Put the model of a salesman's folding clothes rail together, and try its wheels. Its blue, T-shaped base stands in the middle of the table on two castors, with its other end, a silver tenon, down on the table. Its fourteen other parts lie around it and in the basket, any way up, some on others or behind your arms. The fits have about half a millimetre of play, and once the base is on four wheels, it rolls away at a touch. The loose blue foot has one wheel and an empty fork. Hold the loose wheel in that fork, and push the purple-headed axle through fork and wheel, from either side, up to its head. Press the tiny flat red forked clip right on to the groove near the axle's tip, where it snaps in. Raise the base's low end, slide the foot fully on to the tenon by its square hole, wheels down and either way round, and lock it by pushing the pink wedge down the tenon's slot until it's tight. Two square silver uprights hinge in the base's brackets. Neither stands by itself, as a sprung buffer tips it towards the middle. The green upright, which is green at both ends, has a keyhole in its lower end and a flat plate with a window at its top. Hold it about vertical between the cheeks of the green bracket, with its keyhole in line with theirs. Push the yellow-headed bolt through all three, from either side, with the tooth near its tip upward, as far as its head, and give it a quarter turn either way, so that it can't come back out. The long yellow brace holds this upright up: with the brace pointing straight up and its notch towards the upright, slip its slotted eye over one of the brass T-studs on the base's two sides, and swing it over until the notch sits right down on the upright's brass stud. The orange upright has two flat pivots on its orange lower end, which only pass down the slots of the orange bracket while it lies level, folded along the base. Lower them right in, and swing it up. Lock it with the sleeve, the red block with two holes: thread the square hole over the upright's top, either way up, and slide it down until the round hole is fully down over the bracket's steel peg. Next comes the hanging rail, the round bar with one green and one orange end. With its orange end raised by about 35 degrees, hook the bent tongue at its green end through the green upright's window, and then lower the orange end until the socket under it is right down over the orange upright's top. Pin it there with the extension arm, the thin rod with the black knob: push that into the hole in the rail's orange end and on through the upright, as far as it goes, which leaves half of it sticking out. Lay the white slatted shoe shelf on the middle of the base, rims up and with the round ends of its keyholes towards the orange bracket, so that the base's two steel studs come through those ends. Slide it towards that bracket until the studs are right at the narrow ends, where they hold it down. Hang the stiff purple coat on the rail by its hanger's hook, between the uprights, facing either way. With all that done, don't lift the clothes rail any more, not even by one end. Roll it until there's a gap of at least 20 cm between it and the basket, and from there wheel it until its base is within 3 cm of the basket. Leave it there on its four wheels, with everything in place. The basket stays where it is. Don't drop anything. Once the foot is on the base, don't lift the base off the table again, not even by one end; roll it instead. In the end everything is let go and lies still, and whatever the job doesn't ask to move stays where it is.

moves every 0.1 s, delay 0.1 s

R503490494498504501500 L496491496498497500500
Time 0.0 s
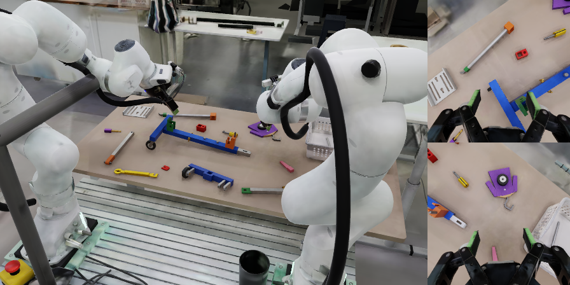C534 R560681546494586551591483538082e575575411 L460681575532586539563512423082e375575470

R505480487496508502500 L493481493497494501500
R508466479494511502500 L488468488495492502500
R509463475493513503500 L486464485494490502500
R510463474493514503500 L485463485493489502500
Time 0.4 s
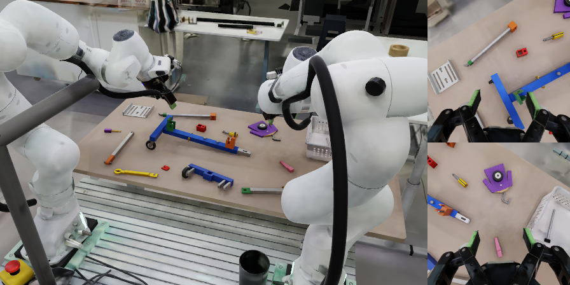C534 R562671540498589546596489527082e574577401 L457672572527589537570508429082e371576463

R510463475493514503500 L486463485494489502500
R509462475493514503500 L486463485493489502500
R509462475492514503500 L485463484493489502500
R509463475492514503500 L486463485493489502500
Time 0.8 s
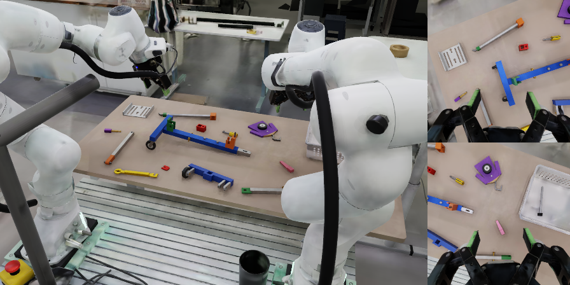C534 R567656530502593537600495506082e571581387 L451656566520593532581503441082e366579452

R509463475493514503500 L487463485494489501500
R508468479494512503500 L489470487495491501500
R506474482495510502500 L490476489496493501500
R503488492497505501500 L496489495497497501500
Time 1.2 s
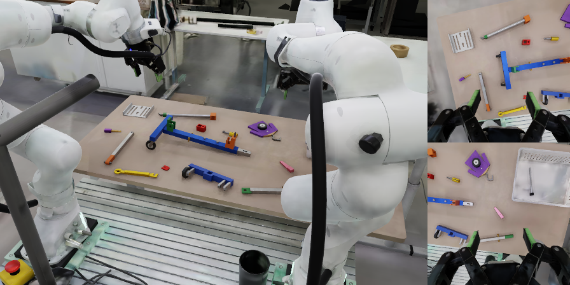C534 R570641520504596527599500487082e569584382 L445642560514595527589500454082e364581446

R500497498 L500497499
hold
hold
hold
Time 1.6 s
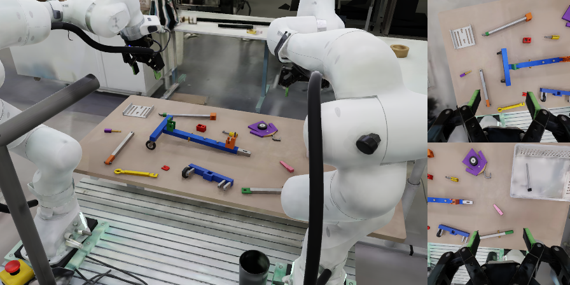C534 R571639519504597525599500485082e568584382 L445641559513596526589500455082e364581446

hold
hold
R496502504499503505460 L511505503501505497474
R493503507497507509460 L522512506501510495474
R491504510496509512460 L529519509501513493477
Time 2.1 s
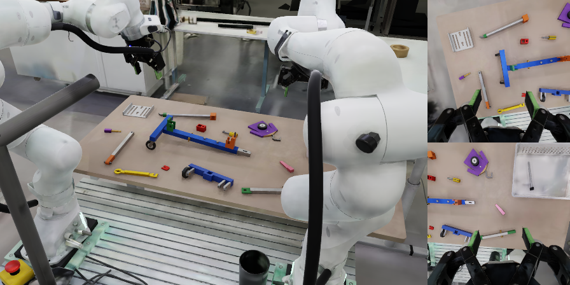C534 R569640519501597524598504481075e568583383 L447641560516595526587499451075e364581447

R489504510495510514460 L530519510501514493486
R487505510495510515466 L530516509501514493495
R488505510495510514475 L530516508501514493500
R487504511496510514484 L531517509501513493500
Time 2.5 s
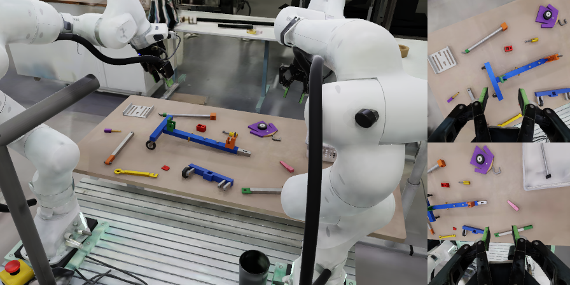C534 R565642524484597519591522466039e570580390 L460649564530592523574492434056e365578456

R487504509496510514493 L531518509500513492500
R488504510496510514500 L531517509500514493500
R487505511495510514500 L531516510501515493500
R487505511496510515500 L531516509501514493500
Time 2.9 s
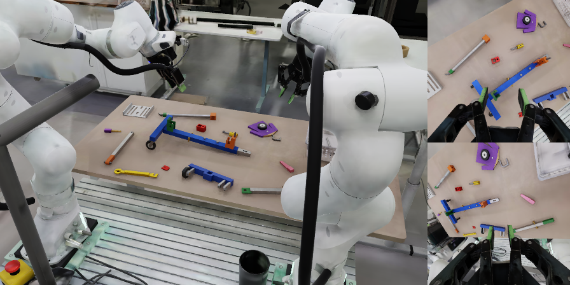C534 R559644528467593517579537450027e571578397 L472656567544588517558486420056e368576468

R487504511496510515500 L531517508501514492500
R487504510496510514500 L530517509501514492500
R486505510496509514500 L531516510501514493500
R487505511496510514500 L532516510501514493500
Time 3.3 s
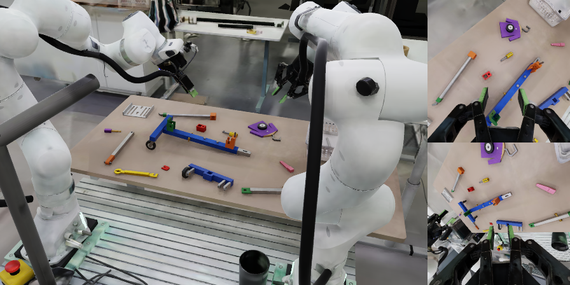C534 R554646532450585517561548437027e573576402 L484663571555583508539483409056e376575480

R488505511496510515500 L532516509500514493500
R487505511496510514500 L531517509500514493500
R487505511496510514500 L531516509501514493500
R487505510496510514500 L531516509501514493500
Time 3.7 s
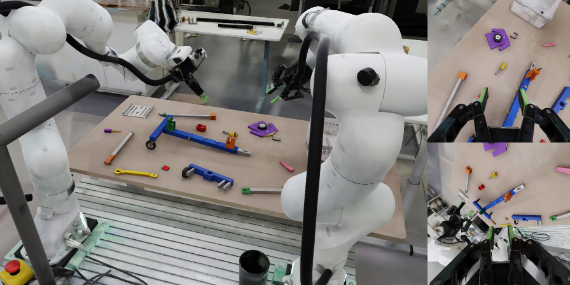C534 R549648537436574521539554426027e575576407 L497670575564577497517482403056e389576490

R487505510496510515500 L531517509501514493500
R488506511496510515500 L531516510501514493500
R487505511496510514500 L531517510500514493500
R487504511496510514500 L530516509500514493500
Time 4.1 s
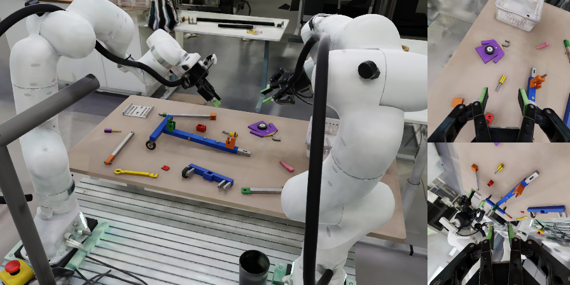C534 R544651542425560527514555418027e576575410 L509677578569571485495483402056e403582499

R487504510496510514500 L530516509501514493500
R489505509496509513500 L530516509501514493500
R490505509497508511500 L531517509501514493500
R494501505499504506500 L531517510501514493500
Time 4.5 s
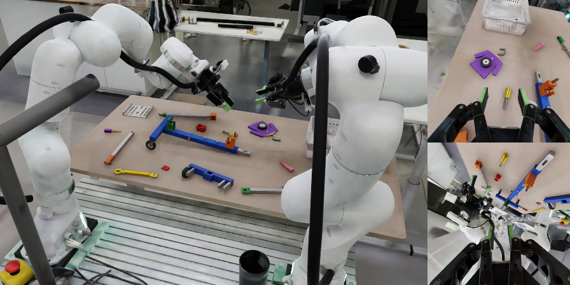C534 R539652546419547535492550414027e577575414 L521683581572563471473486405056e415592509

R498500501 L531517509501514494500
L531516508500515494500
L529516509500514494500
R499500498 L517511507500508496500
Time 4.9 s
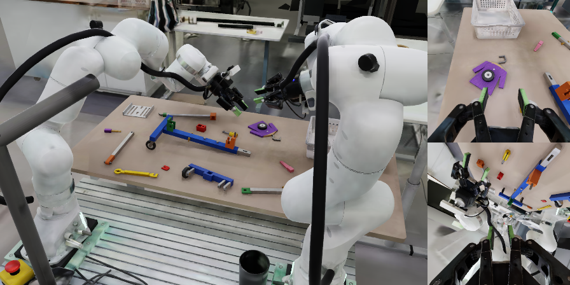C534 R538653547418544537488550414027e577575415 L534690585570557457453492412056e424606521

L515509504501507497500
L516507501501509497500
L518511504500509497500
L511512505500506499500
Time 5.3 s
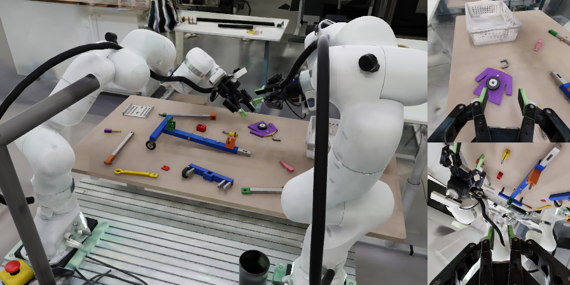C534 R538653547418544537488550414027e577575415 L541694587568553450443496418056e429618528

L508505502500505499500
L509503499501505499500
L509507501500504499500
L507509502500503500500
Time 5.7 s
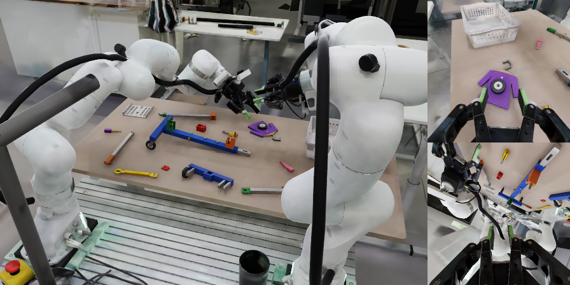C534 R538653547418544537488550414027e577575414 L544696588566551445437498422056e430628533

L506504501500503500500
L506504499500504500500
L506506499500504500500
L504506500
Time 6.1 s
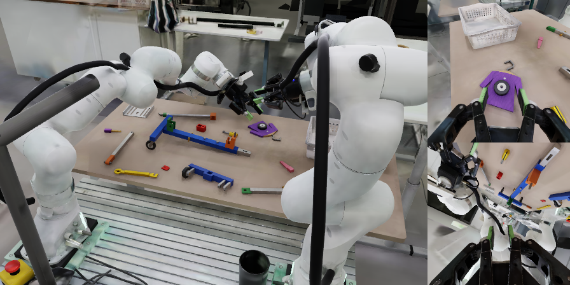C534 R538653547418544537488550414027e577575414 L547697589565550443434500425056e431636535

L502503500
L500502498
L500502497
L500503497
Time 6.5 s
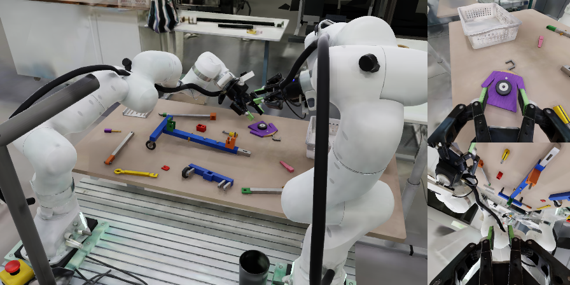C534 R538653547418544537488550414027e577575414 L548698590565550442433500425056e431641536

L500503497
L500502498
hold
hold
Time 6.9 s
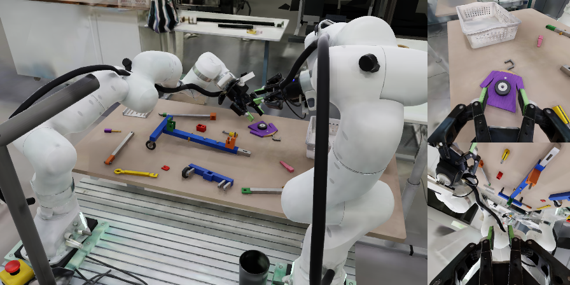C534 R538653547418544537488550414027e577575414 L548698589564550442433499426056e432641536

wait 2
L505506496
L509512494
L509511494
L506508496500500499500
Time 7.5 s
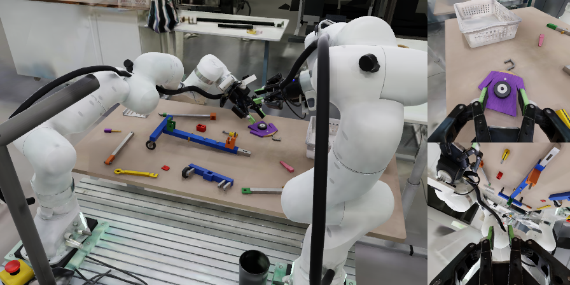C534 R538653547418544537488550414027e577575414 L550701587564551442433499426056e432642536

L504504498
L505506496
L506506496
L505503498
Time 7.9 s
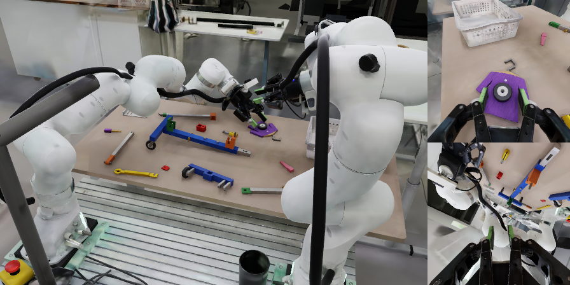C534 R538653547418544537488550414027e577575414 L551704585564550442433499426056e433644535

L504502498
L504503498
L506504496
L505503497
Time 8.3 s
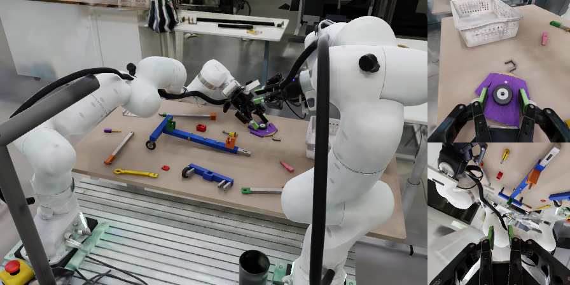C534 R538653547418544537488550414027e577575414 L553705584564550442433499426056e434644535

L503501499
hold
hold
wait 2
L500500501500500499460
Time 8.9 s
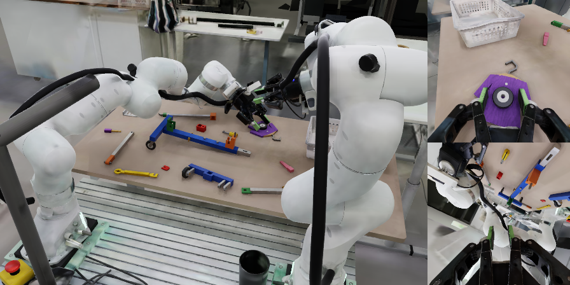C534 R538653547418544537488550414027e577575414 L554706584564550442433500426056e434645535

L500500501500500499460
L500500500500500500460
L500500499500500500460
L500500499500501500461
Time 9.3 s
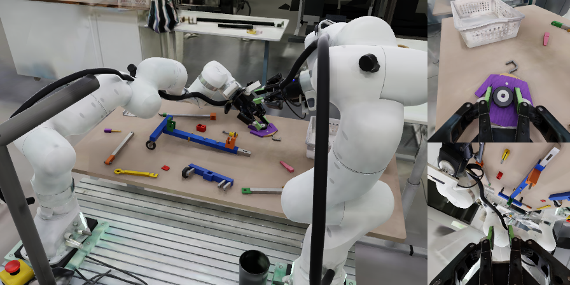C534 R538653547418544537488550414027e577575414 L554706584564550442433500426040e434645535

L500500500501500500461
L500500501501500500461
hold
hold
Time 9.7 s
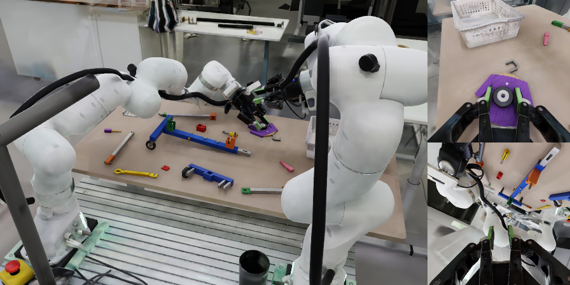C534 R538653547418544537488550414027e577575414 L554706584564550442433500426040e434645535

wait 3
L499488498498500501490
R499499500 L498475497497499501490
L492468490491498503490
L486471483485496504490
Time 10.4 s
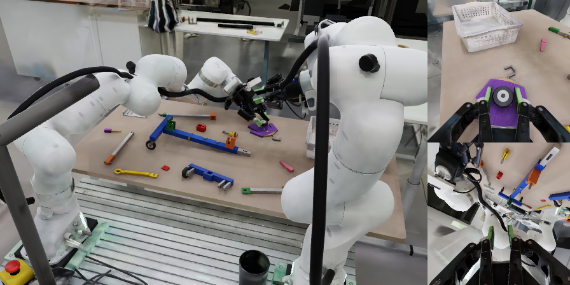C534 R538653547418544537488550414027e577575414 L554699583564549441434496425040e434641534

L490487487490497502490
L491486488490496502490
L490479483485495505490
L485471478482495505490
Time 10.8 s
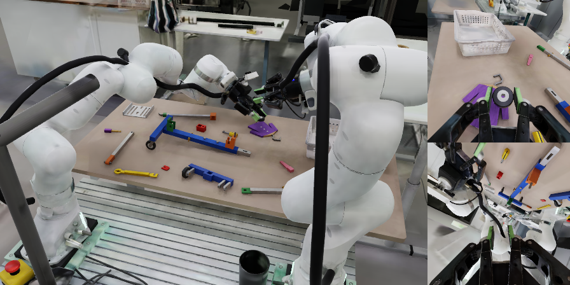C534 R538652547418544537488550414027e577575414 L549691577565541436438479424040e431629532

L483471480483495505490
L485473479483495504490
L487475479483495504490
L486473480483494505490
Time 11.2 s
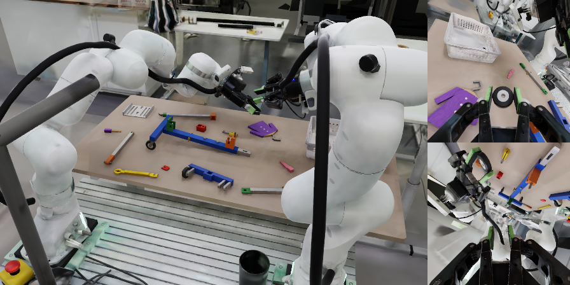C534 R538652547418544537488550414027e577575414 L543680568567529431446455429040e426616529

L485472480483494505490
L485472479483494505490
L486475481483495504490
L492485489490497502490
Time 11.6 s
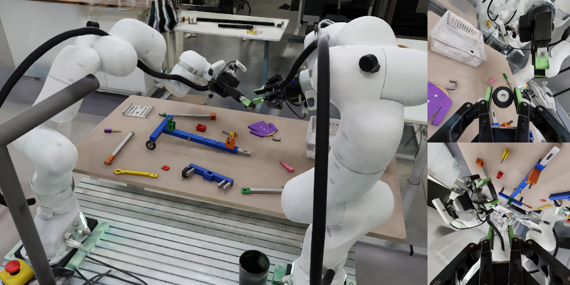C534 R538652547418544537488550414027e577575414 L537668560570517431456434439040e420605525

L493487491492497502490
L494486490491497503490
L492484488491497502490
L493488492493497502490
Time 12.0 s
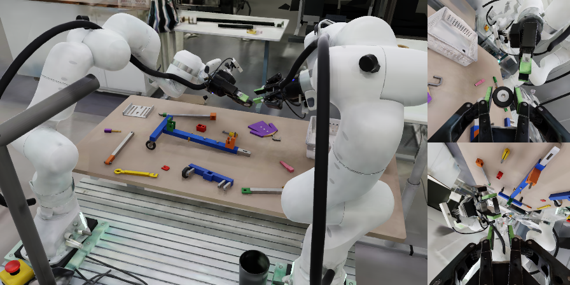C534 R538652547418544537488550414027e577575414 L534662555572511432461425447040e416600522

L495492494494498501490
L496493495495499501490
L497493496495499501490
L497493497496498501490
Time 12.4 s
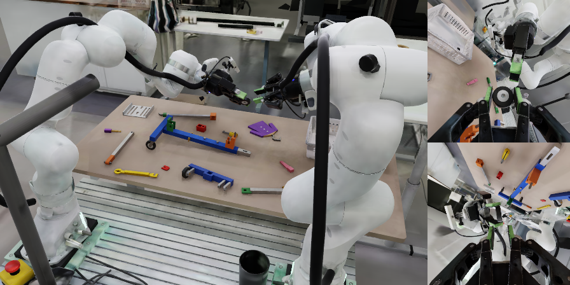C534 R538652547418544537488550414027e577575414 L532659553573507432464420452040e414596519

L497493495496498501490
L497493495496498501490
L498495497497499500490
L499498499
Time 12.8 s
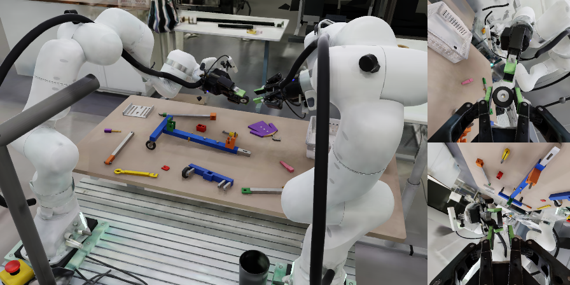C534 R538652547418544537488550414027e577575414 L531656551574505433466417456040e412594518

hold
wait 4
R495504503
R490507506500501500500
R491506506
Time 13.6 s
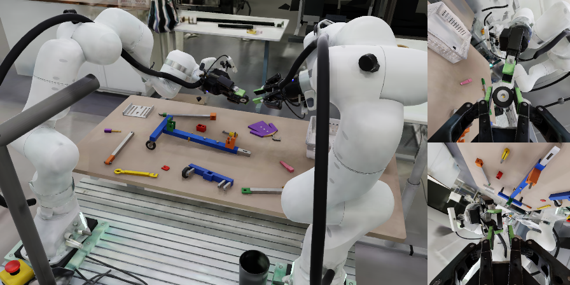C534 R537653547418544537488549414027e577575415 L531656551575504434466417457040e412594517

R493504505
R495502503
R493504504
R494503504
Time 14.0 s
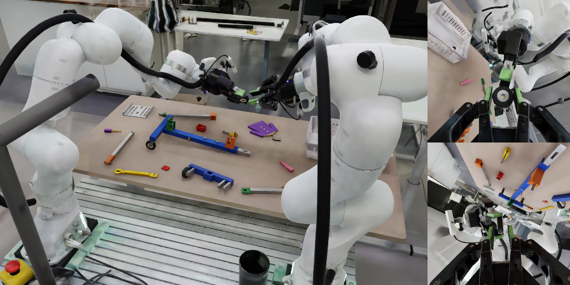C534 R534655549418545537488549414027e577575417 L531656551575504434466417457040e412594517

R495502503
R495503503
R493504503
R495502503
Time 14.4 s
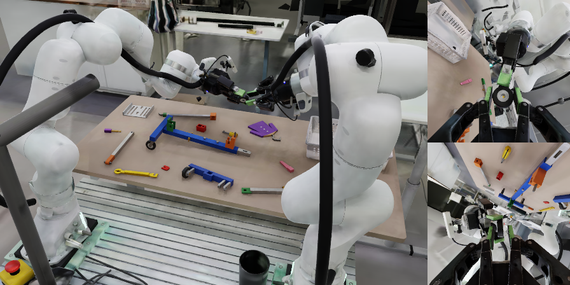C534 R532657550418545537488549414027e576575419 L531656551575504434466417457040e412594517

R498500501
hold
hold
hold
R500500500500500500473
